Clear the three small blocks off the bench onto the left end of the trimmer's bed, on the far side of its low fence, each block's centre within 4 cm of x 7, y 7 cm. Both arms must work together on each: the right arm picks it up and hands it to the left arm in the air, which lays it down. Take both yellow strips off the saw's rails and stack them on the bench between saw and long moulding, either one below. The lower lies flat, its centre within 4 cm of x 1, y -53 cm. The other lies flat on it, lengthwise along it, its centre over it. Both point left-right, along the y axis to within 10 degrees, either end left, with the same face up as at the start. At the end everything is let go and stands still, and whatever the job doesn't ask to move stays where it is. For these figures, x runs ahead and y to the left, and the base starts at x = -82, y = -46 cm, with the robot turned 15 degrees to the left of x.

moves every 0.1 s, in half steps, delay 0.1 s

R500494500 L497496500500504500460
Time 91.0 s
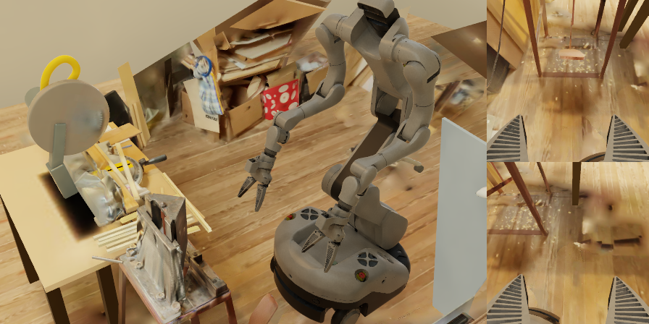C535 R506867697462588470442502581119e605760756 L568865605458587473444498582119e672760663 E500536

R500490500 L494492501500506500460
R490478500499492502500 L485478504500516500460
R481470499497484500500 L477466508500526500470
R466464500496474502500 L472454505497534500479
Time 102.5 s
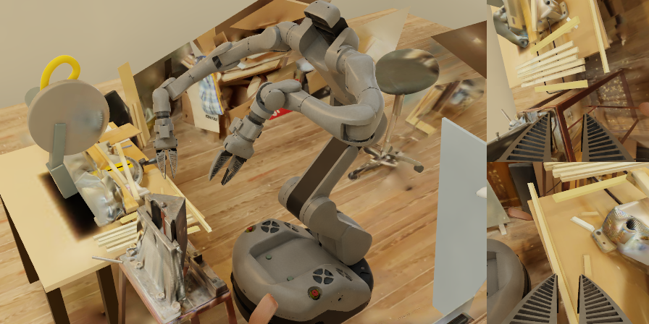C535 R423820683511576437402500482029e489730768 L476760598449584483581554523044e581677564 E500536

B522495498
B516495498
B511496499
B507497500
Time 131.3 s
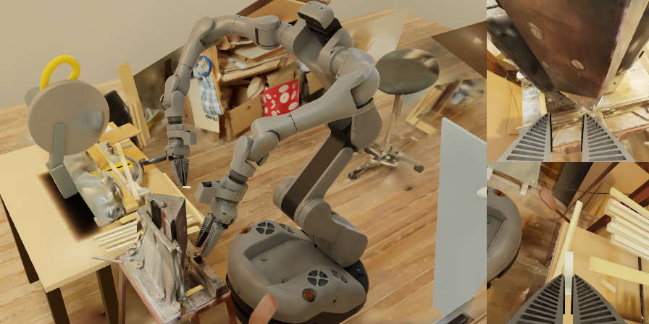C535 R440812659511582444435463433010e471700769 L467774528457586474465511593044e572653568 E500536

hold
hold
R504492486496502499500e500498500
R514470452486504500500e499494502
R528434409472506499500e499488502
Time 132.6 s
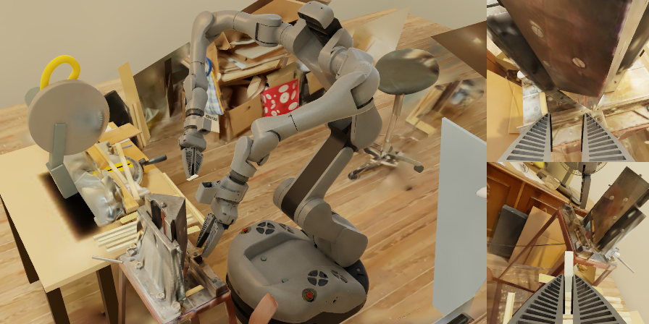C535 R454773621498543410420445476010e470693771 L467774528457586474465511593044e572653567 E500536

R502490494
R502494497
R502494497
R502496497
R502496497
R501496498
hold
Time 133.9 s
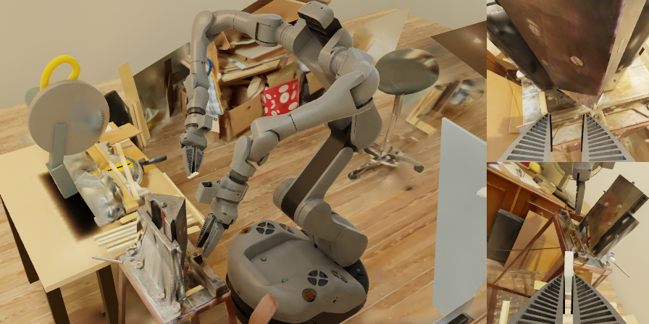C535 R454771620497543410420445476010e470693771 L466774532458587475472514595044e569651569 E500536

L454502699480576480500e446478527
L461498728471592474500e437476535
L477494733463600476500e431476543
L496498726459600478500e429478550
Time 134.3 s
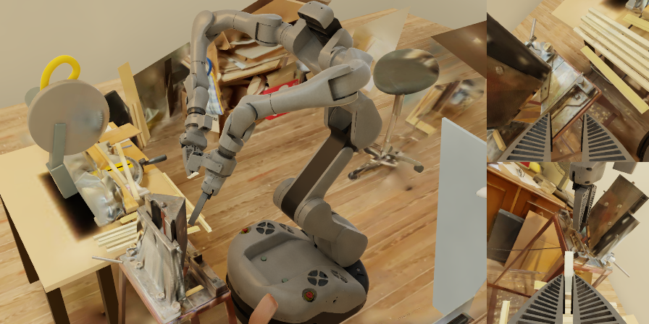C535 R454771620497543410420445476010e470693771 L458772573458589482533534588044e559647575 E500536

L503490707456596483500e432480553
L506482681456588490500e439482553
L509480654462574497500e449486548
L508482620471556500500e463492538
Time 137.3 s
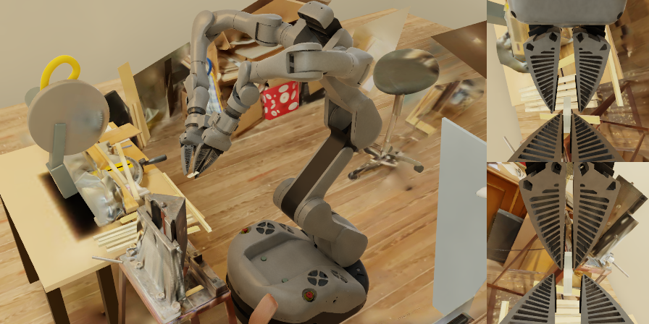C535 R454771620497543410420445476037e470693771 L458766619449584483581554523010e545639591 E500536

hold
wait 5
L499502490503496499491e503500495
L503508462510484499491e516500482
L506512421518468502491e536500464
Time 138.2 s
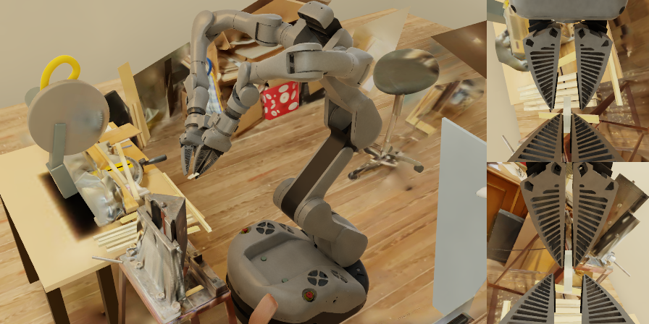C535 R454772620497543410420445476038e470693771 L459768616451585483580552529010e547639588 E500536

L506510385527452506491e557502449
L507508357536440511491e576506438
L509502336541430517491e594514432
L516500322544422524491e607522431
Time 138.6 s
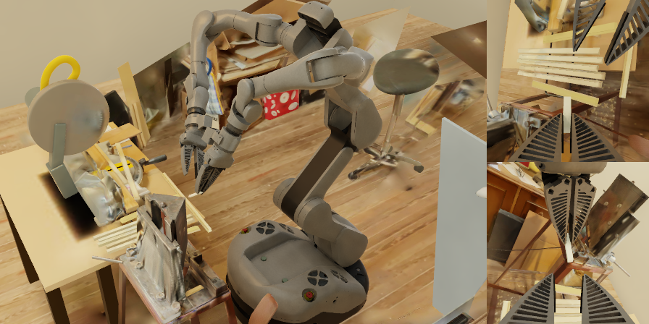C535 R454771620497543410420445476038e470693771 L462772589453587484558544569010e560641578 E500536

L526500309545416529491e617532438
L538500305543414533491e620540447
L553504305539416535491e620546459
L569512318535420535491e613552469
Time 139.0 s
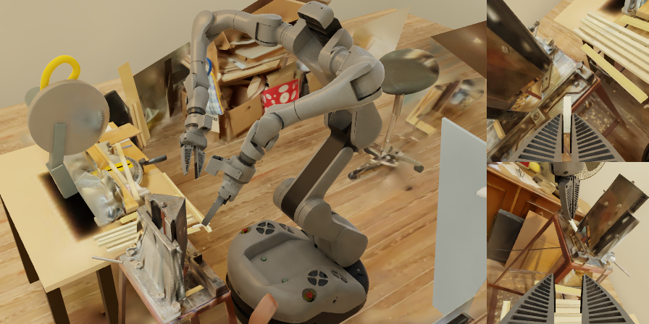C535 R454771620497543410420445476038e470693771 L472775550447582480499523597010e581649568 E500536

L576516339529426533491e601554480
L576520368523436527491e583550490
L563520403517452521491e563540495
L540512442510472514491e537526498
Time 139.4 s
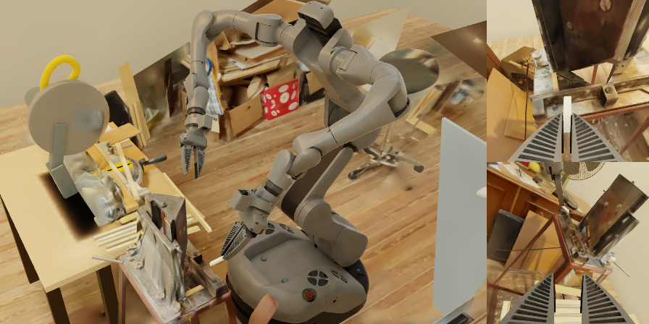C535 R454771620498543410420445476038e470693771 L487781523444577469454502589010e597657564 E500536

L515502477503488507491e517510499
L498496496
L496498502
L498500503
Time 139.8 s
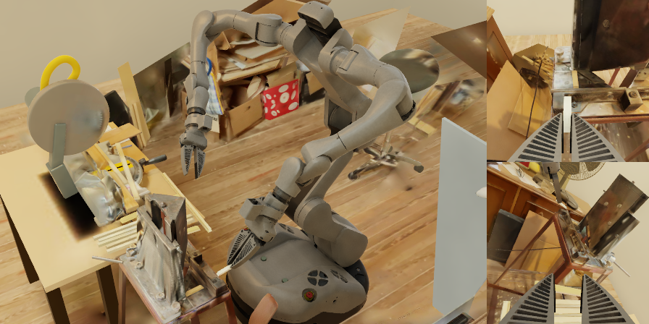C535 R454771620498543410420445476038e470693771 L490781519443575466449500586010e600659564 E500536

L498500503
L498500503
L498500503
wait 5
R497500498e498500499
R487500494499506497500e496500495
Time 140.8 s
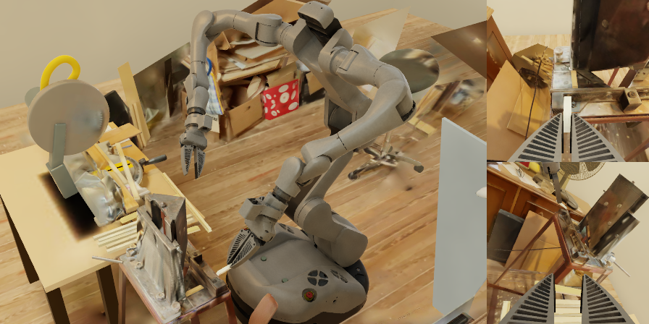C535 R454771620497543410420445476038e470693770 L489781520443575467449500586010e600660564 E500536

R473500490499512494500e492500490
R460504488498516492500e488502485
R446506484499522487500e485502479
R437510483498526484500e483502475
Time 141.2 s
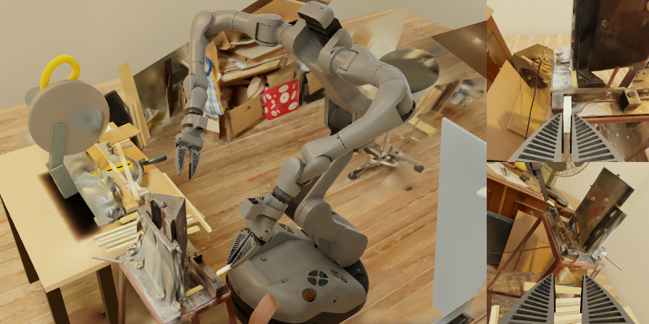C535 R445770617489541409414450487038e468693768 L489781520443575467449500586010e600660564 E500536

R429514485499528483500e482502469
R422520485500532481500e480504465
R418526487501536479500e479504460
R419536493504538479500e480506458
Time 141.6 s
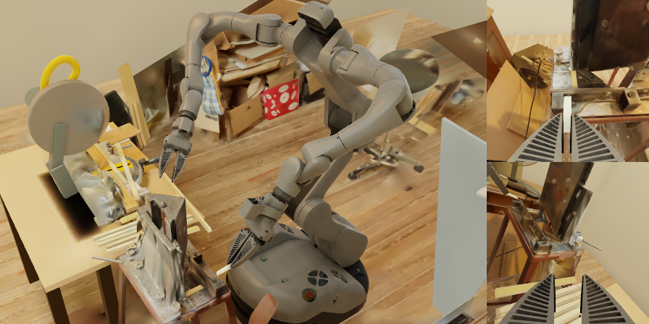C535 R428771614474542413408463510038e464693761 L489781520443575467449500586010e600660564 E500536

R421540496504538479500e479508455
R428550504505540477500e480508454
R437556509506540476500e482508450
R448560514508540477500e484510451
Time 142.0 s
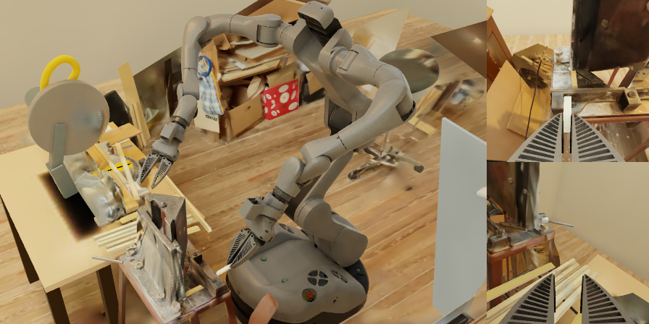C535 R412778614457550425410479537038e460694752 L489781520443575467449500586010e600660564 E500536

R459564519511538476500e487510451
R477570521512536474500e490512450
R487570523512536474500e491512451
R502570525512532474500e493512455
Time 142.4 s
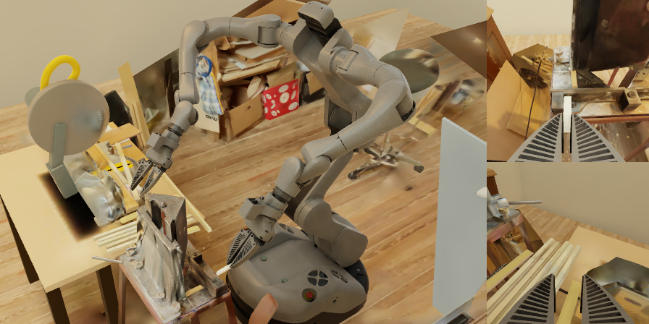C535 R404789618448563442421491561038e458695743 L489781520443575467449500586010e600660564 E500536

R514566526513528477500e496510459
R522560524511524479500e496510462
R527554520510522480500e499510466
R528546519511518483500e499510468
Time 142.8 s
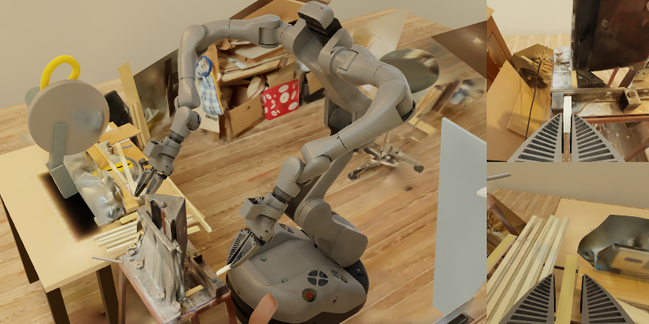C535 R406800622449574457434498575038e457697735 L489781520443575467449500586010e600660564 E500536

R531540515510512485500e500510474
R526532515508508488500e501508484
R517522511506506494500e500506488
R510514507e502504494
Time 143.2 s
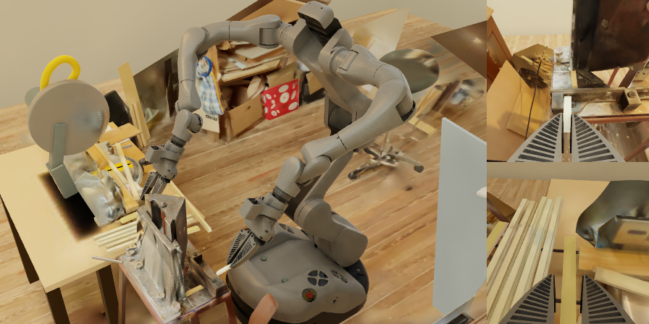C535 R410805624452580464440499580038e457697731 L489781520443575467449500586010e600660564 E500536

R507510504
R504508505
R504508505
R502506504
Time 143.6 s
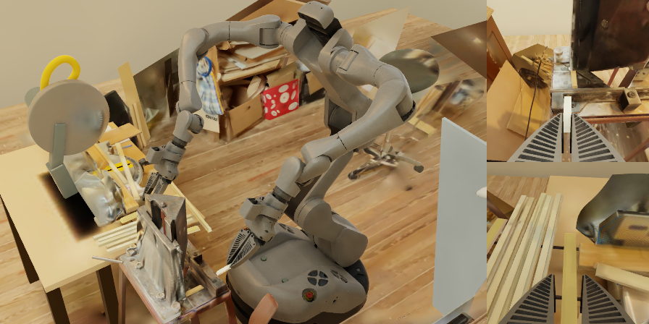C535 R411805624452580465440499580038e457698731 L489781520443575467449500586010e600660564 E500536

R501504503
hold
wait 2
R498510499 L493500493
R498520496 L484502485
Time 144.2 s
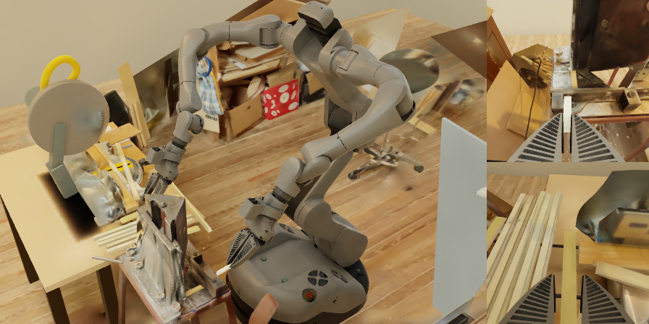C535 R411806625452580465440499580038e457699730 L489781520443575467449499586010e599659564 E500536

R500524493 L480502480501498498491
R499526494 L480506482
R499524497 L478506483
R501522498 L478508483499498497491
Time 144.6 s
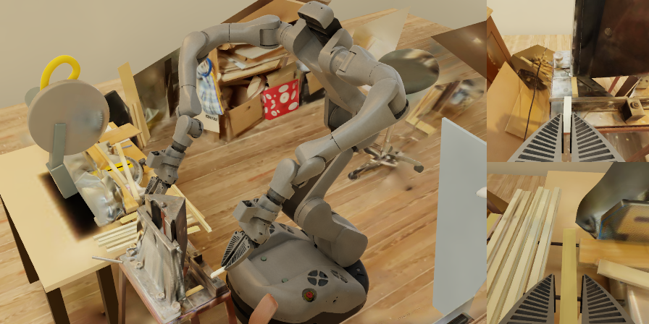C535 R410811624452580465440499580038e458701729 L484781516443576467449499586010e593658564 E500536

R501516498 L479508481
R502514501 L479508481
R502510501 L478508483499498497491
R502508501 L478508483
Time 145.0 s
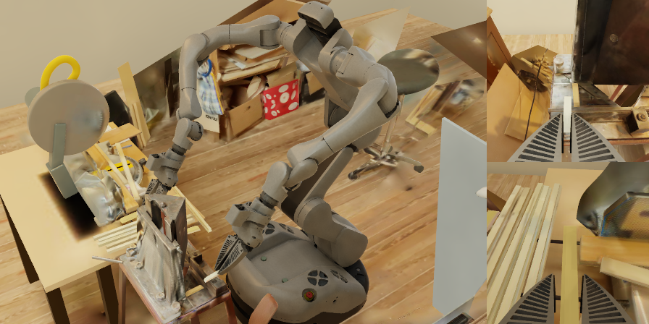C535 R410813624452580465440499580038e458702728 L479782513445576467447499585010e586658564 E500536

R500506500 L478510483501500498491e468508501
R500504500 L479510484
R502504501e498490496 L484516485501498496491
R502504501e498490496 L483516486
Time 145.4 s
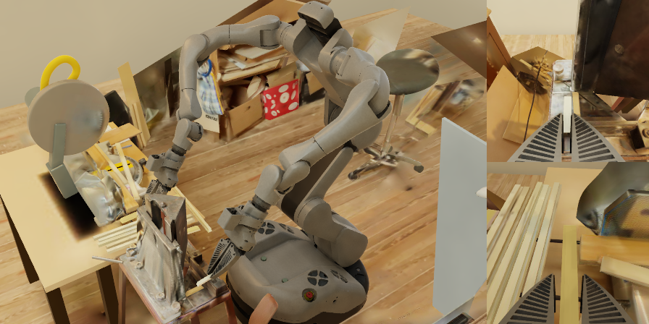C535 R411815625452581465440499580038e458702728 L474783510445577467447499585010e579659564 E500536

R497492493498498499473 L480516487
R499494494498498499473 L481518485502500497491
R499490497500500500488 L481520485502498497507
R504486498500500500489 L483522486
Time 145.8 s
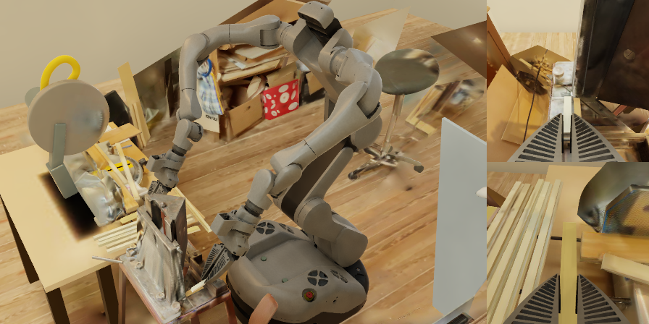C535 R410814624452581465439499580023e458701728 L470785507446578467446499584010e572661565 E500536

R512480496500498500489 L487526491
R514476497 L488526492
R513474499500494500490 L492524495501498498500
R512472503498492499490 L493522496
